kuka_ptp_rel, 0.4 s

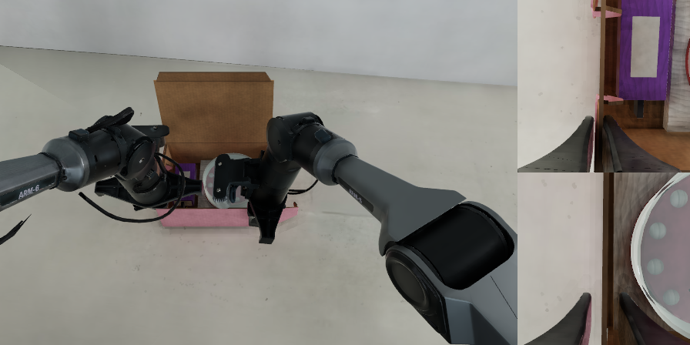R joints 37 127 -96 18 60 -67, 331 14 46, -10 23 -97, 99 9 -8, 17. L joints -24 105 -61 7 43 -33, 334 180 64, 16 2 -99, 10 -100 -1, 5. Camera 21 -21 713, 51 5 -86, 9 -100 0

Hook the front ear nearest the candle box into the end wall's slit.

R: PTP_REL {A1 0.06, A2 -0.20, A3 -0.10, A4 -0.13, A5 -0.02, A6 0.14}
R: GRIP(17.8)
L: GRIP(0.0)
